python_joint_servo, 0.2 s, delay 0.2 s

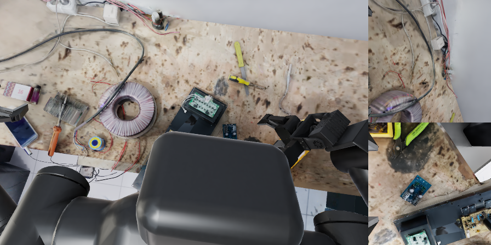R joints 21 -57 3 -128 29 -21 73, 260 -215 148, 5 39 -92, 62 71 34, 84. L joints 28 22 61 -113 1 29 -86, 256 541 242, 70 -40 -59, -50 -87 0, 107. Camera 114 34 922, 18 3 -98, 14 -99 0
right.servo_j([0.366, -0.988, 0.049, -2.226, 0.508, -0.359, 1.275])
right.gripper.move(0.084)
left.servo_j([0.493, 0.392, 1.072, -1.973, 0.012, 0.503, -1.506])
left.gripper.move(0.107)

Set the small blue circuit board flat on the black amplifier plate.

right.servo_j([-0.259, -0.740, 0.701, -2.014, 0.769, -0.744, 1.600])
right.gripper.move(0.073)
